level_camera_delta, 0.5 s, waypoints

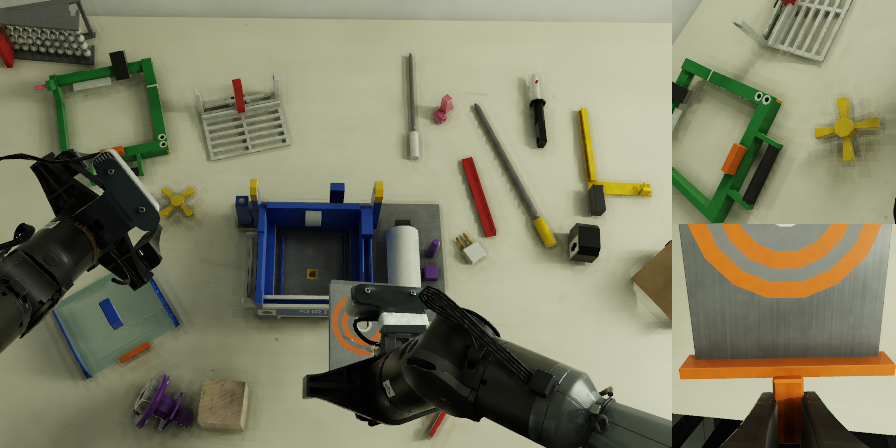R 62 723 134, -21 98 4, 98 21 1, 12. L -214 705 350, 16 66 74, 59 54 -60, 98. Camera 849, 3 91 42, 100 -4 0

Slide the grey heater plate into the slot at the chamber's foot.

R494507493496500497488 L493502494497496500501
